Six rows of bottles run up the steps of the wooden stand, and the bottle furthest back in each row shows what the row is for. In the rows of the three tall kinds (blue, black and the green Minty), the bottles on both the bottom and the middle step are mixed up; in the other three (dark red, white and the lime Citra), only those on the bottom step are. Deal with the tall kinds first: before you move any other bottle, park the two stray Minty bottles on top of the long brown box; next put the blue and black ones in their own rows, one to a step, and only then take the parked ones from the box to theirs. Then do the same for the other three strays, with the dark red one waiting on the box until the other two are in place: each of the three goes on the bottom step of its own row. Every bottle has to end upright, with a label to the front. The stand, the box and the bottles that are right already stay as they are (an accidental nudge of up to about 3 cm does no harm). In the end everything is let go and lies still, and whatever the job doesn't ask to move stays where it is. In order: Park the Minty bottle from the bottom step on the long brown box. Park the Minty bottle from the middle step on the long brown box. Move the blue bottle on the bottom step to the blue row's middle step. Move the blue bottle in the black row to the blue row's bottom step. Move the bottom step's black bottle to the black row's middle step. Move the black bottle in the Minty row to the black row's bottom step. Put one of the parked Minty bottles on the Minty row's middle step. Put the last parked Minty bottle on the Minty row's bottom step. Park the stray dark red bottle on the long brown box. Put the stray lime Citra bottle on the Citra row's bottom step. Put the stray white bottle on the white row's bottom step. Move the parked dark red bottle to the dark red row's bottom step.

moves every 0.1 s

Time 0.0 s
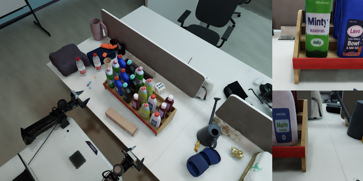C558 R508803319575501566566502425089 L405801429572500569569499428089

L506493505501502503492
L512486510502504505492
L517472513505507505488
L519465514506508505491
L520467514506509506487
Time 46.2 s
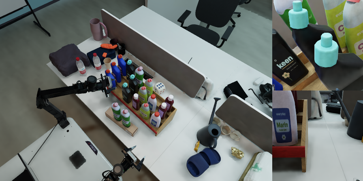C558 R508803319575502566566502425089 L467764429587528541528541413057

L507495493499500498500
L507495493
L508494492499501498500
L507493494
L506494495
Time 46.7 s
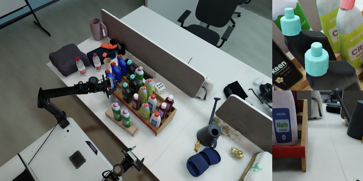C558 R508803319575502566566502425089 L470763427587528540527539412057

L506495494499500499500
L506495494
L505495495
L503496497
L501497499
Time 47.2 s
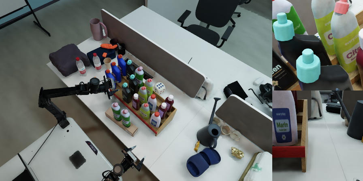C558 R508803319575502566566502425089 L472763425588528539527539412057

L500496500
L500496500
L500496500
L500496500
L500497500
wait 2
L509502504
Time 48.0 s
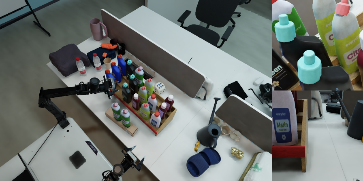C558 R508803319575502566566502425089 L473762425587528540528539412057

L518506508500499499500
L524511511
L525511512
L522507513500499498500
L520506512
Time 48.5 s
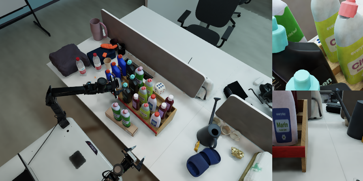C558 R508803319575502566566502425089 L483768429587528541529538412057

L514504509501500498488
L510502506501500499488
L505498503501500499472
L502498502500500499478
L501498501500500499472
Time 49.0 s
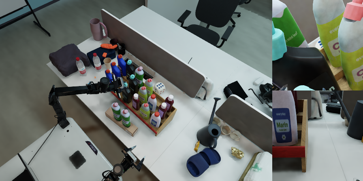C558 R508803319575502566566502425089 L486769431587527542530538413033

L501498501500501499475
L501492501501501499468
L501485500501501498468
L498479502500500498468
L497473504
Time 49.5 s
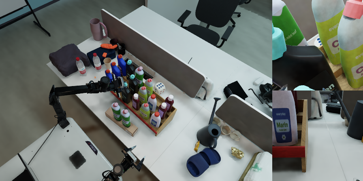C558 R508803319575502566566502425089 L486769431586531541528538412033

L498474504501499496490
L500475503502499494490
L501479502502499493490
L502480501502500493490
L502479501502500493490
L502479502502500493490
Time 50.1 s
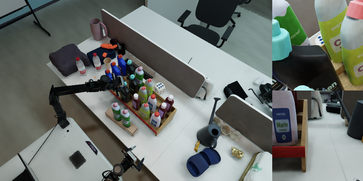C558 R508803319575502566566502425089 L485767432585532541528538412033

L502480502502500493490
L501484501502500495490
L500490500501500497490
L499495500
L499497500
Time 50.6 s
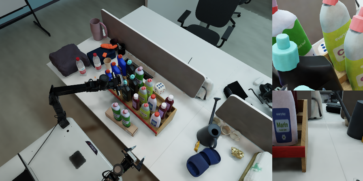C558 R508803319575502566566502425089 L486763432587527542530538412033

L500498499
L500499500
hold
hold
L495493505500499501490
L491485511
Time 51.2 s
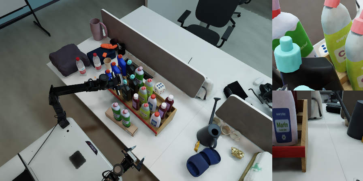C558 R508803319575502566566502425089 L485761433587527542530538412033

L486483520
L483486524500499502490
L484492527499499504490
L486496527499500504490
L491499528499500503490
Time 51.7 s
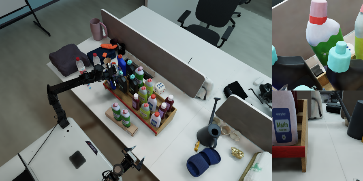C558 R508803319575502566566502425089 L478751447585526545534538414033

L497505530499499504490
L505511529498499503490
L510514525498499501490
L510513516
L510513510
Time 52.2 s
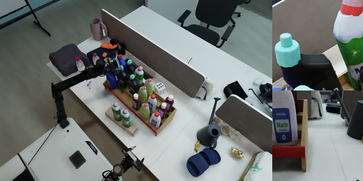C558 R508803319575502566566502425089 L479754459583528548537538415033

L509512506501502499490
L509513505
L507514505
L505516503
L503516502
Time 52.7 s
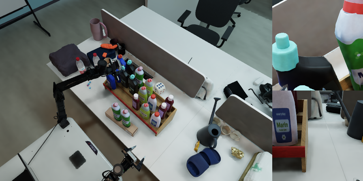C558 R508803319575502566566502425089 L481757461584525548537538415033

L503516501
L502515500
L502513500
L501510500499501502526
L501506500500501501526
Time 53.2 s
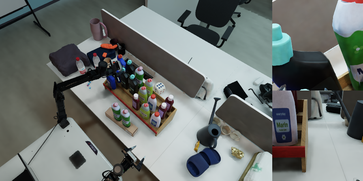C558 R508803319575502566566502425089 L482758461585523548537538415045

L500507500499501501521
L499521500497500506500
L500530500495501509500
L500531500495500509500
L500527500495500508500
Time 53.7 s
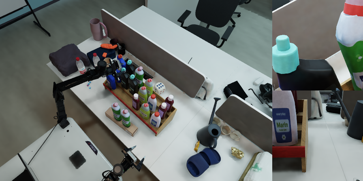C558 R508803319575502566566502425089 L482758461585523548537538415057

L500518500497500505500
L500510500
L500504500
L500503500
L500502500
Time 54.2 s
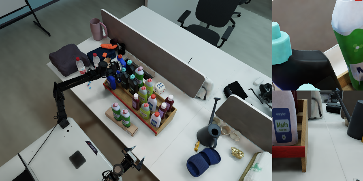C558 R508803319575502566566502425089 L482761461584526547536538415057

hold
hold
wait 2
L491496495
L483492490
L479484485503498500500
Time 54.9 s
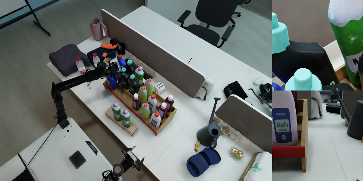C558 R508803319575502566566502425089 L478761459584527547536538415057

L480479482507495499500
L490483478508493500500
L502486474507493500500
L510489474503493499500
L513492475500494499500
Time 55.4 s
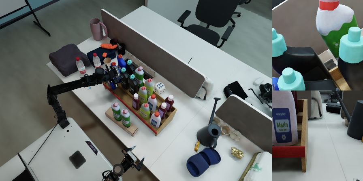C558 R508803319575502566566502425089 L477755446579524556542546422057

L508494487499496499500
L508498489497497499500
L510499489496497499500
L512498485497498499500
L507498490498499499500
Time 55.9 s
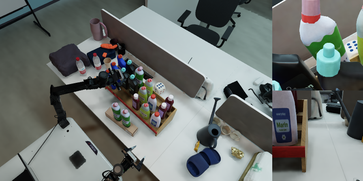C558 R508803319575502566566502425089 L483755439577525558544544422057

L505498494498498499500
L506497494498498498500
L505498494498498498500
L505498493
L504497494498499499500
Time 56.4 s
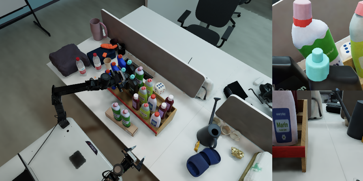C558 R508803319575502566566502425089 L485755437577526559546542422057

L505498495
L505499494498499499500
L503499496
L501497498
L500496500
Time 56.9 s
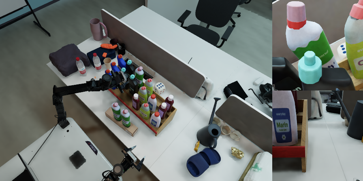C558 R508803319575502566566502425089 L487755435576527559546541421057

L499497500
hold
L500498500
hold
hold
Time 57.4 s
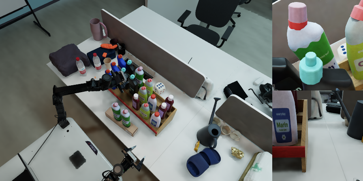C558 R508803319575502566566502425089 L487754435576527559547540421057

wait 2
L507503506
L515508512
L521513516500501500500
L522513518
L520508516
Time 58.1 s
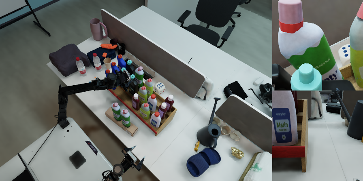C558 R508803319575502566566502425089 L494759441576528559547540421057

L518505514
L511502508
L507501505500502499488
L506500505501502499488
L505499504501501499472
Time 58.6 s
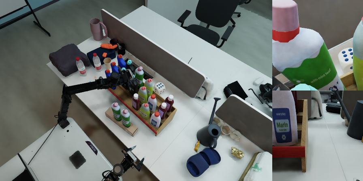C558 R508803319575502566566502425089 L499761444577527558547539421041

L503499503501501500478
L501497501501501499472
L500497500500501499475
L500490501501501499468
L500484501501500499468
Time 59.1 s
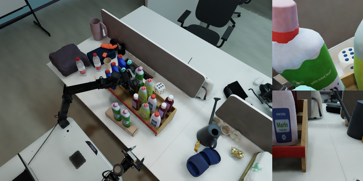C558 R508803319575502566566502425089 L499762445576528558546539420032

L497479498500501498468
L495474496500501497490
L496475497501501496490
L498476499502500494490
L500477500502500493490
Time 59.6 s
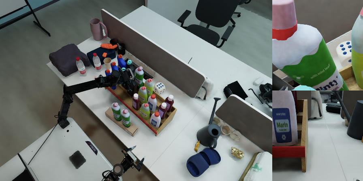C558 R508803319575502566566502425089 L498761444575533556543540419032

L500476500503500493490
L500476500503500493490
L500476501503500492490
L500477501502500493490
L500482500502500494490
L499490500501500497490
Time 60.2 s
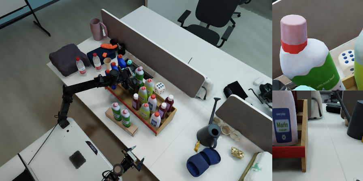C558 R508803319575502566566502425089 L498756444577527557546539420032

L500497500
L500502500
L500502500
L500502500
L500502500
L500502500
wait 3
L493497493498501500490
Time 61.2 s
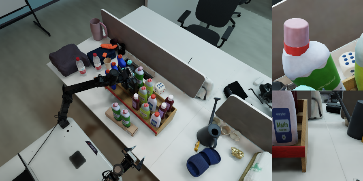C558 R508803319575502566566502425089 L498755444577527557546539420032

L486494487497502500490
L475494486497500500490
L469495489497497499490
L467501499499496499490
L467505507501496499490
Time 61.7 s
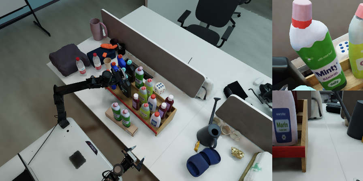C558 R508803319575502566566502425089 L485755439577531556545537419032

L470507512502498499490
L472507517
L476509517502501498490
L481511515502502498490
L489508510
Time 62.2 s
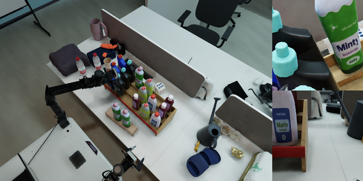C558 R508803319575502566566502425089 L472761446575530558546538420032

L494508506502501498490
L496509505502501497490
L498509504502502498490
L498508504
L498502504
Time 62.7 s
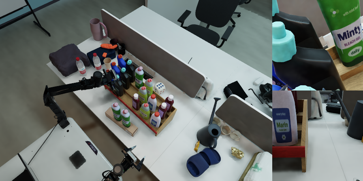C558 R508803319575502566566502425089 L470767448577529557545539420032

L500501503
L501502501
L501505501
L501506501
L501504501
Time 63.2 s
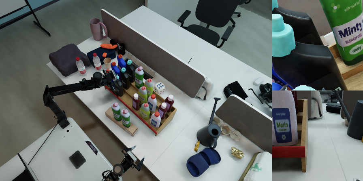C558 R508803319575502566566502425089 L470769448577528557546539420032

L500502501500499499526
L500503501500499500526
L500504501500500501522
L499517501498500505505
L500522500497500507500
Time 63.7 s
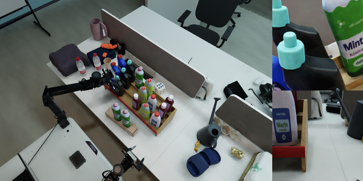C558 R508803319575502566566502425089 L470764448578521558548538421058

L500522499497500507500
L500520500497500506500
L499514500498500504500
L499508500
L500504500
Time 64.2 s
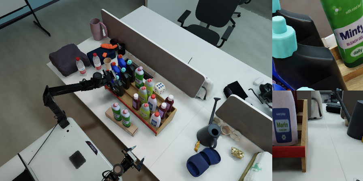C558 R508803319575502566566502425089 L470769448577526558546539420058

L500502500
hold
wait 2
L491495493
L482490485
L477485478
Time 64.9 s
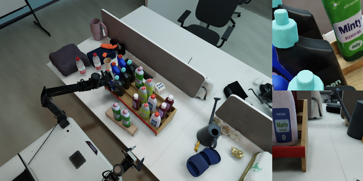C558 R508803319575502566566502425089 L465767445577527558546540420058

L478484474502500499500
L482489470502500499500
L485492467502501498500
L488493465501503498500
L490494466500503498500
